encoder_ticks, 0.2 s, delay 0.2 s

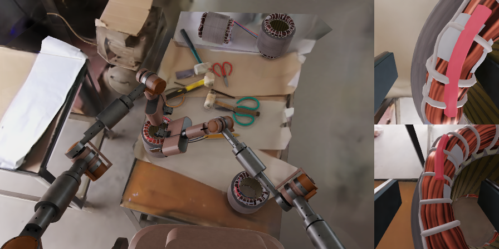R joints 151 -106 -137 -36 72 62 -51, 501 186 137, 3 74 -67, 99 -12 -9, 64. L joints -142 -92 138 -53 -46 89 54, 607 167 127, -6 -20 -98, -100 5 5, 63. Camera -12 50 1329, 45 1 -89, 7 -100 2
3762,847,485,1635,2868,2750,1469,64,432,997,3619,1446,1527,3061,2664,63

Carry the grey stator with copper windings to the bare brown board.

3762,845,484,1643,2872,2747,1461,62,430,1002,3634,1451,1517,3050,2658,63
